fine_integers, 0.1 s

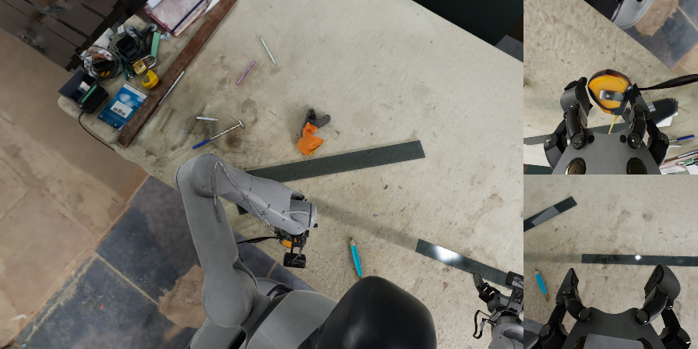R 458 -347 241, 77 21 -61, 25 -97 -1, 121. L 239 209 66, -15 -9 -99, -50 87 0, 69. Camera 64 201 1413, 22 15 -96, 57 -82 0
45755,-34737,24098,-26903,-3429,-13317,12060,23920,20894,6593,7678,-28732,692,6877

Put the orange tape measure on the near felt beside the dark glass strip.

45755,-34737,24098,-26903,-3429,-13317,12060,23998,19798,4840,7644,-28712,654,2804
